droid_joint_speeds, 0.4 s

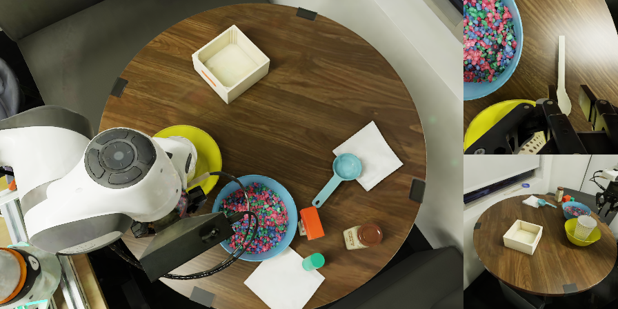R joints 2 -28 -12 -144 -10 118 -98, 396 -94 119, 1 -7 -100, -100 -4 -1, 30. Camera 442 -228 827, 14 27 -95, 89 -46 0

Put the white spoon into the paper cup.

[0.01, 0.08, -0.20, -0.07, 0.18, 0.13, -0.28, 0.66]
